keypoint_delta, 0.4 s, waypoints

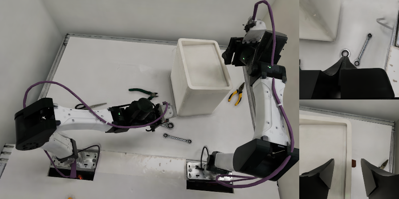R 342 564 508, -12 45 89, 99 2 12, 55. L 93 744 291, 87 44 22, 22 6 -97, 0. Camera 896, 2 89 46, 100 -2 0

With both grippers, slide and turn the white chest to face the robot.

R491522525515494508507491501 L572443470485418601468420593
